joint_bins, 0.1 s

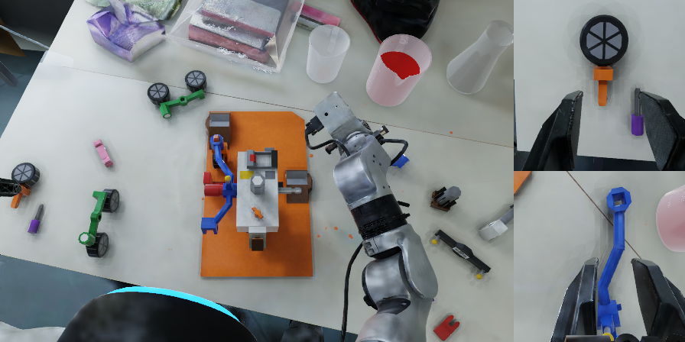R joints -60 -31 37 24 7 59 21, 448 -168 49, 69 -2 -73, 52 -68 51, 22. L joints -30 88 -24 29 -52 64 -42, 232 419 67, 27 1 -96, 3 -100 0, 39. Camera 83 -44 682, 37 6 -93, 16 -99 0

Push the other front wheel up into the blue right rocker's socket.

128 128 128 127 128 129 128 74 128 128 128 128 128 128 128 125
